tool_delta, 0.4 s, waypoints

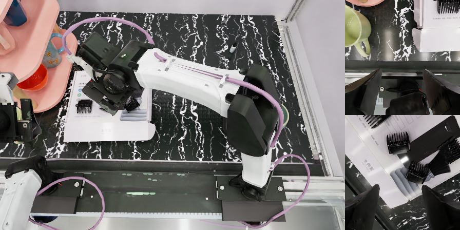R -158 563 331, -44 85 27, 51 -2 86, 67. L -391 548 230, 0 82 57, 100 0 -1, 64. Camera 724, 1 90 45, 100 -1 0

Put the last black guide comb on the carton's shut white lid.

R502500494500501500501 L500500500500500500501
